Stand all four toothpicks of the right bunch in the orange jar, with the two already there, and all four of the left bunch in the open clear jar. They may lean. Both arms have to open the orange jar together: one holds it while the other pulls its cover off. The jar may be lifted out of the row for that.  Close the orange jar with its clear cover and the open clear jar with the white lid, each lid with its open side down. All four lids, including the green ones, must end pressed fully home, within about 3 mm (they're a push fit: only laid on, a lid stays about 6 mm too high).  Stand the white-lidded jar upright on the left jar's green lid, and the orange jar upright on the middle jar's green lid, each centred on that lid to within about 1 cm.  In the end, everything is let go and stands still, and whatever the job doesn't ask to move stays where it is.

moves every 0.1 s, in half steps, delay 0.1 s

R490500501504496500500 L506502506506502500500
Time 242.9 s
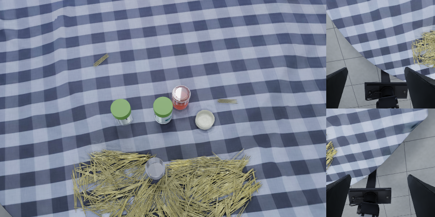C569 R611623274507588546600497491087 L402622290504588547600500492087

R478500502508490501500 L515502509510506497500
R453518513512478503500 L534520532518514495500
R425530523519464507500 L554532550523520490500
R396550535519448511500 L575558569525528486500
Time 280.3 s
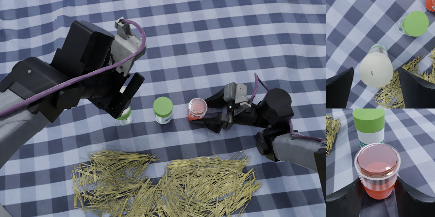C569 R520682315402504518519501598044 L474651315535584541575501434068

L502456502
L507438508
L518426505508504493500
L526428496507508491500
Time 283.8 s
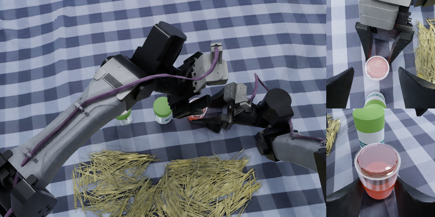C569 R520682315402504519519501598044 L523659315580560503504500400068

L497558492
L495560488494498502500
L495550488
L493536488
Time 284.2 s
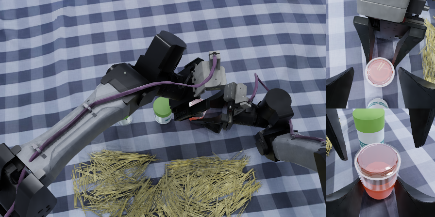C569 R520682315402504519519501598044 L524668316580560504504500400068

L493528488
L493514488
L495504488
L495498490
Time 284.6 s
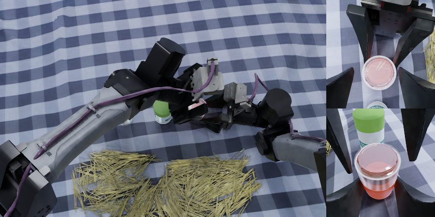C569 R520682315402504519519501598044 L524673315580560503504500400068

L495496490
L495496490
L495496490
L497490492498500500494
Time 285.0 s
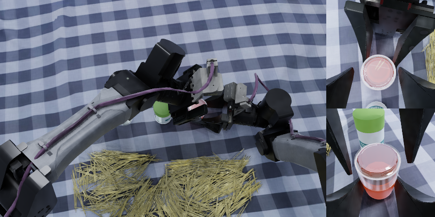C569 R520682315402504519519501598044 L523674315579561503504499400068

L500484496500500500494
L500480496502500498489
L502480498504500498489
L502482498502500498489
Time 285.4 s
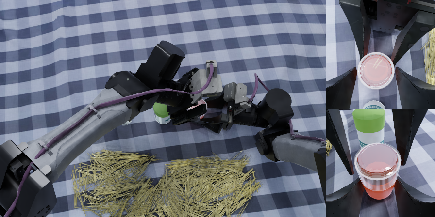C569 R520682315402504519519501598044 L523674314579562502505497400056

L502490500502500500489
L502500500500500500489
L502502502500500500489
L500502502500500500494
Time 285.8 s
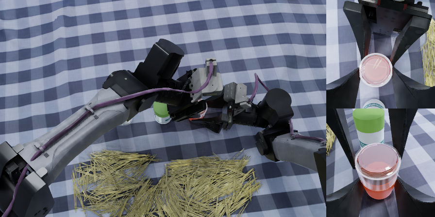C569 R520682315402504519519501598044 L523672314579561503505498400046

L500494502500500500494
L502488502500500500494
L502474500502500500504
L502464502
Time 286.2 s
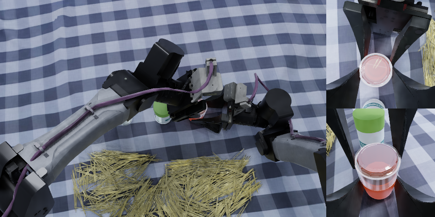C569 R520682315402504518518501598044 L523672314579561503505498400046

L502452504
L504444506
L504440506
L504436506
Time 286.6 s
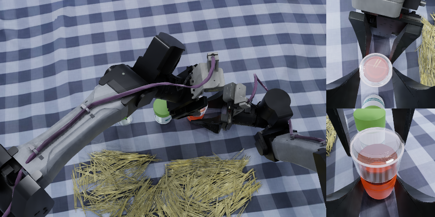C569 R519682315402504518518501598044 L522666314579562503505497400046

L504450506
L507466508
L504490506
L504502506
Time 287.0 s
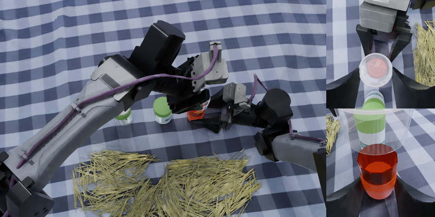C569 R519682315402504518518501598044 L522656314580560504505499400046

L504510506
L502512506
L504512506
L504512506
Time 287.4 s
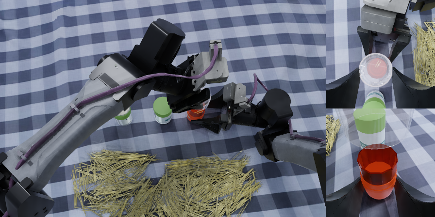C569 R519682315402504518518501598044 L523655314580560504505499400046

L504516506
L502522504
L502522502
L502520502
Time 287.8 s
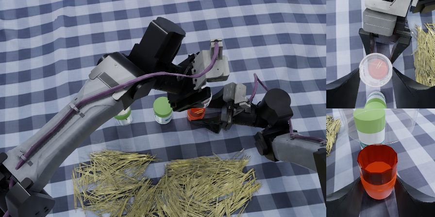C569 R519682315402504518518501598044 L523655315580560504505500400046

L500510502
hold
hold
hold
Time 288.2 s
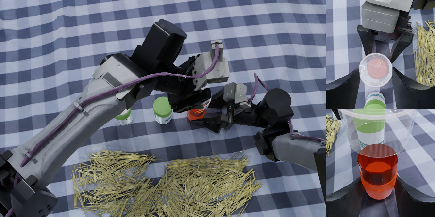C569 R520682315402504519519501598044 L523657315579561503505499400046

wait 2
R498500498500500500526
R498500498500500500526
R496494498502498500517
R492482497
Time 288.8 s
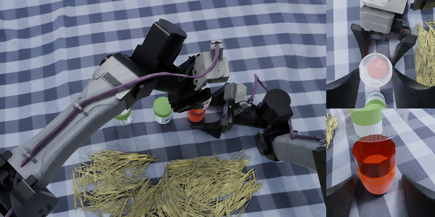C569 R521685316402505520520503598069 L523657315580561503505499400046

R492482497504496502500
R492482497
R502464496506498504500 L494470494502500498500
R512448497510498503500 L489442489506500496500
R528438494510498503500 L474422478508500493500
R540428493512498503500 L458402467509500491500
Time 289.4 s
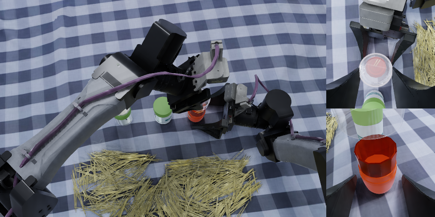C569 R521684315402505520520503598069 L522657314579561503505498400046

R552428492510496501500 L439408452511500491500
R555432488510494497500 L426428447509500491500
R541446491509492491500 L418468445506500496500
R528456498513490485500 L416498444500502500500
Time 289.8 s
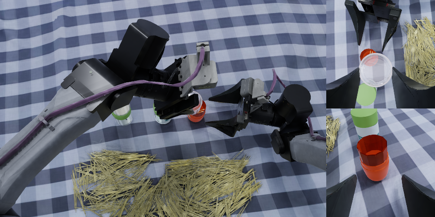C569 R530679315403508522523507597069 L514646307581559505505502400046

R513466507517488481500 L426510449
R504462524527486478500 L437508456498502500500
R502454536535486478500 L456504469
R503450546538486475500 L466504476500502498500
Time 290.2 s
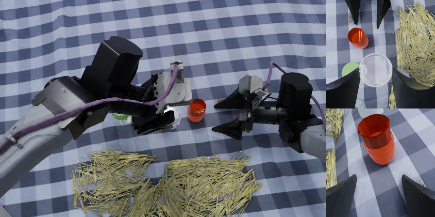C569 R533683312404523516520519596069 L504649300579561504506500400046

R504450552538486469500 L479506483498502498500
R504454558538486465500 L485506489
R506466562535486459500 L489500493
R502486560529484454500 L489498493
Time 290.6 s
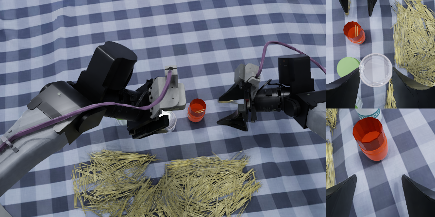C569 R536678316409540511518514597069 L502651299579561503505499400046

R502504556523484448500 L487498491
R502508554520484446500 L487498491
R503508550519484449494 L487496491
R505506546517486451494 L492490495
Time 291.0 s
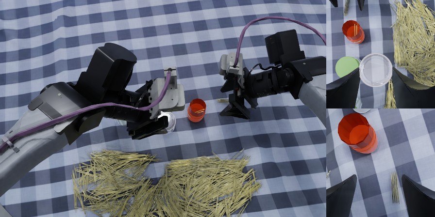C569 R537677321423563505513509599068 L501652298579561503505498400046

R503506538513488461491 L496486496
R500506532512490471494 L498490496
R498504524511494483500
R495502518512496493500
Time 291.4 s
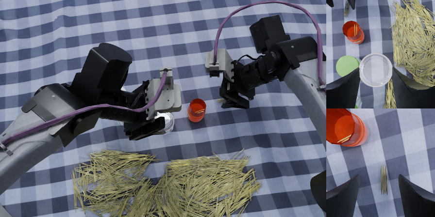C569 R539678325437578503509504599059 L501650298580560503505499400046

R493498511508496497500
R488498505504496500500
R486496505504496502500
R486498505504496504500
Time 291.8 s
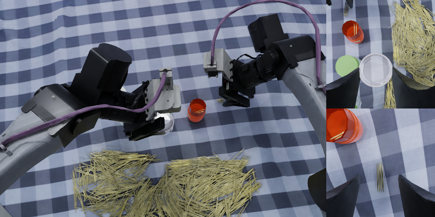C569 R539678326440580504509501600059 L500650298580560503505499400046

R492500501
R494502502
R496502502
R496502502
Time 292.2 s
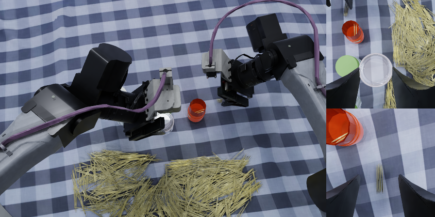C569 R538678326440580504508500600059 L500650298580560503505499400046

hold
hold
hold
hold
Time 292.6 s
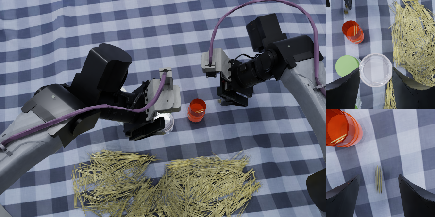C569 R538678326439579505508500600059 L500650298580560503505499400046

hold
hold
hold
R500502496500500500495
R500504496502498500495
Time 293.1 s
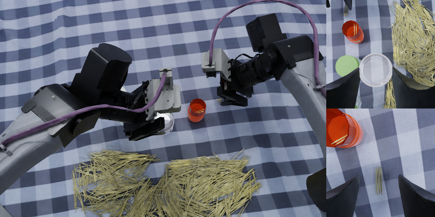C569 R538678327439579505507500600058 L500650298580560503505499400046

R499522490500498500490
R499528490500498500490
R501526488498498498490
R499516492500498500490
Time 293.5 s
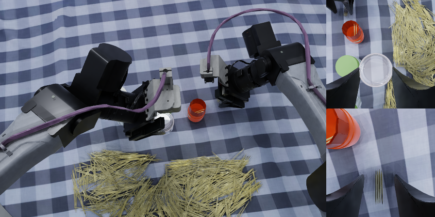C569 R538686326439579503507502600045 L500650298580560503505499400046

R498510496504498500492
R499516490
R503514486
R505514486494500496500
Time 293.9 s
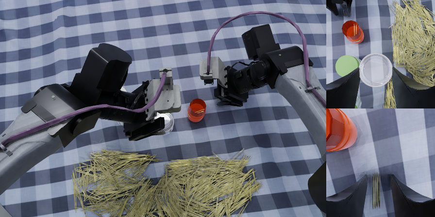C569 R537687327437578505506499600036 L500650298580560503505499400046

R505514484494500494500
R505514486494500494500
R505514486494500494500
R505514486494500494500
R505514488496500496495
R503514490496500496495
R503514488494502496490
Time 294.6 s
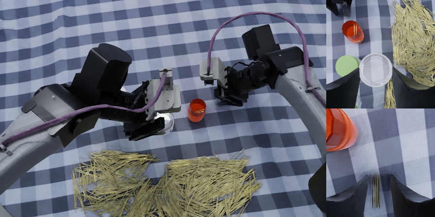C569 R537687327437578505505498600033 L500650298580560503505499400046

R503514492496502496490
R503514492496502496490
R504512494496502496490
R504512494496502496490
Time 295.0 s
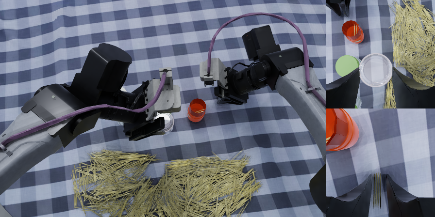C569 R537687326437578505505498600019 L500650298580560503505499400046

R504512494496502496491
R504512494496502496493
R504512494496502496494
R504512494496502496495
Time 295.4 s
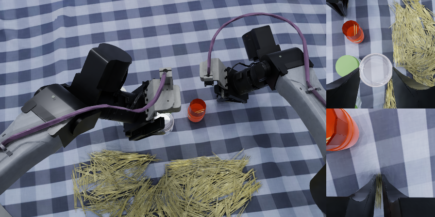C569 R537687326437578505505498600008 L500650298580560503505499400046

R504512494496502496495
R504512494496502496495
R504512494496502496505
R504512494496502496500
R504508494496502496500
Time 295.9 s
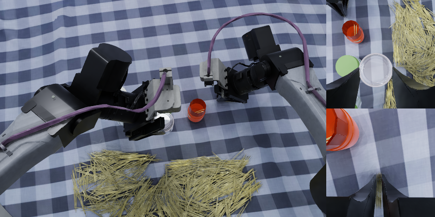C569 R537687326437578505505498600008 L500650298580560503505499400046

R504502494496502496500
R504494494496502496500
R504486494496502496500
R502462498500502498500
R501440508506502500500
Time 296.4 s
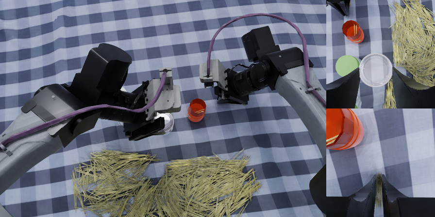C569 R537687324438579502505501600008 L500650298580560503505499400046

R499400514514506505500
R494362524523508512500
R487322517528518522500
R481278509536526532500
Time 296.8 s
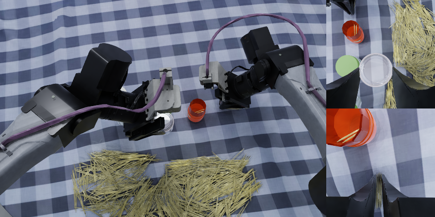C569 R538685320441580498507507599008 L500650298580560503505499400046

R476256494537534540500
R472262476529536546500
R469300462520538551500
R469334452514542553500
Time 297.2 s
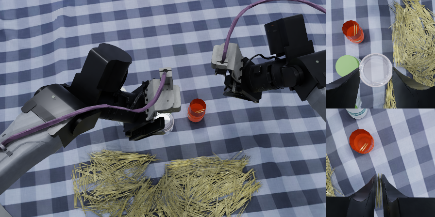C569 R536658320432570522523493597008 L500650298580560503505499400046

R470374448508542554500
R472394446504544554500
R476422449502544552500
R481444453501548550500
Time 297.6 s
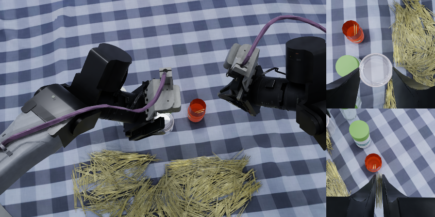C569 R530647313424550541544494590008 L500650298580560503505499400046

R485462463501546546500
R490472471501546544500
R497476486500538534500
R502476498500532526500
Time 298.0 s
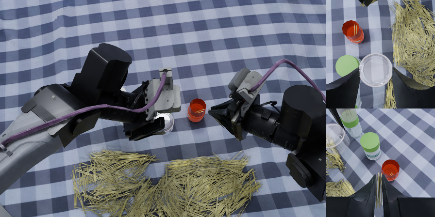C569 R525652305425535555560505579008 L500650298580560503505499400046

R505454512505522518500
R505436516511514515500
R505426518515508513500
R503426516517506511500
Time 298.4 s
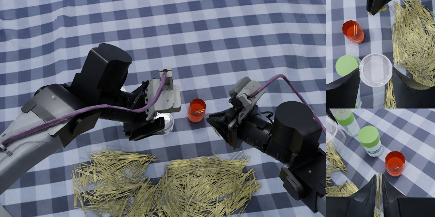C569 R525657303429536560568512573008 L500650298580560503505499400046

R503426514519504511500
R503426514519504511500
R503432512517502509500
R503450510510502505500
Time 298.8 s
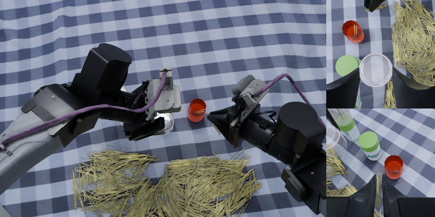C569 R526653304429532562568512572008 L500650298580560503505499400046

R501466510508502503500
R499476510506502504500
R500484506
R498488504
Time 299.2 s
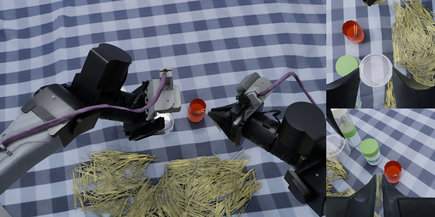C569 R525649304429529564569510572008 L500650298580560503505499400046

R498492502
R500494502
hold
hold
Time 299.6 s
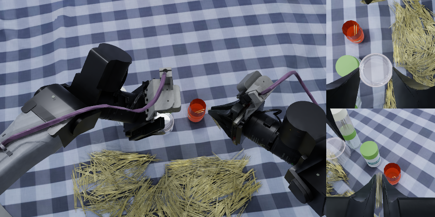C569 R525648305429528564569510572008 L500650298580560503505499400046

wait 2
R495502508504498502500
R491504517508498505500
R480518533519498513500
R473544546521498515500
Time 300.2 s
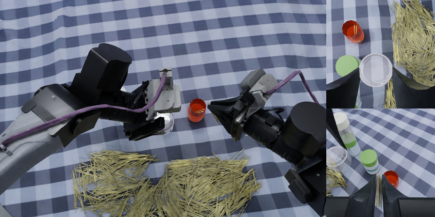C569 R524641308427517567568506573008 L500650298580560503505499400046

R471588548513498513500
R471614546507498512500
R476614534503498508500
R484610523496498504500
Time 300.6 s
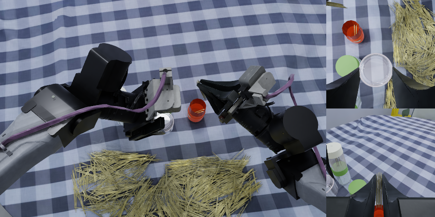C569 R519640318427490568568498573008 L500650298580560503505499400046

R493606511490498499500
R496604502488498495500
R500602496485498493500
R501604492485498493500
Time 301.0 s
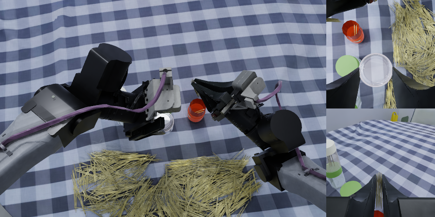C569 R517647321427484567568498573008 L500650298580560503505499400046

R507610485483498493500
R513612479481498491500
R512606477481498491500
R515594479483498491500
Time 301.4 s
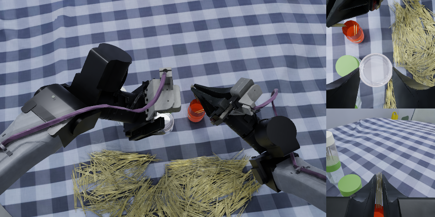C569 R518653320427484567568498573008 L500650298580560503505499400046

R511584485483498491500
R509578487483498491500
R507570487485498493500
R505570488485498493500
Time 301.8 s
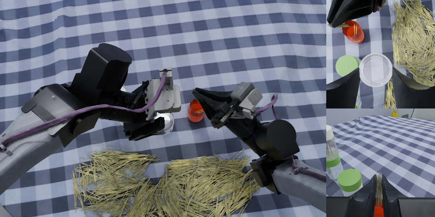C569 R518655319428484567568498573008 L500650298580560503505499400046

R505572488483498493500
R505572488483498491500
R505556492485498493500
R504528496492498497500
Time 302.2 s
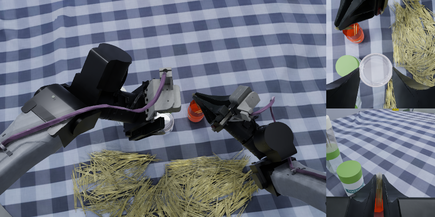C569 R519661318427489568568500573008 L500650298580560503505499400046

R502514498
R500510496
R498510498
R500506498
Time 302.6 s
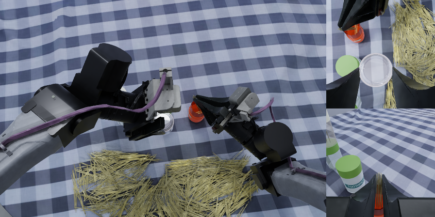C569 R520663318427491568568501573008 L500650298580560503505499400046

R500502500
hold
hold
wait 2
R500498500502500500514
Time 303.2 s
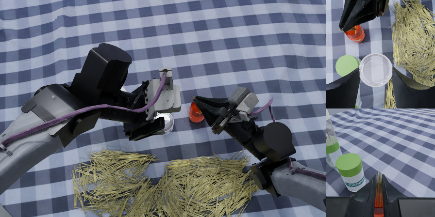C569 R520664318427492568568501574008 L500650298580560503505499400046

R500498500502500500511
R500498500502500500506
hold
hold
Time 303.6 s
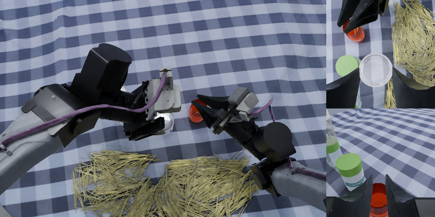C569 R520664318427492568568501574019 L500650298580560503505499400046

hold
R500478500504500502500
R500456498506500502500
R502436498508500503500
R502412498508500503500
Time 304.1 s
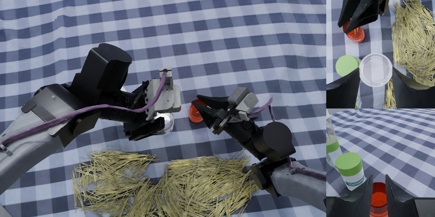C569 R520664318427493568568502574018 L500650298580560503505499400046

R518400501512500505500 L511504507
R532400504512500505500 L519506515
R563422508510500503532 L546514535500500502500
R581444506508498503532 L572510553
